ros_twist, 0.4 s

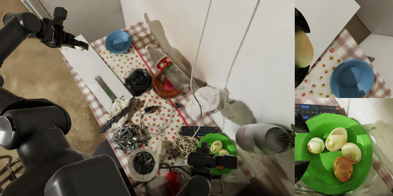R 423 -147 98, 36 -10 -93, -61 -78 -15, 52. L 208 671 154, 37 3 -93, 66 -72 24, 58. Camera 194 23 1063, 15 22 -96, 82 -57 0

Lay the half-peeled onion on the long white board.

right_twist: {linear: {x: -0.004, y: 0.000, z: 0.001}, angular: {x: 0.00, y: 0.00, z: 0.00}}
right_gripper: {position: 0.051}
left_twist: {linear: {x: -0.030, y: 0.249, z: -0.061}, angular: {x: 0.64, y: 0.04, z: 0.11}}
left_gripper: {position: 0.018}
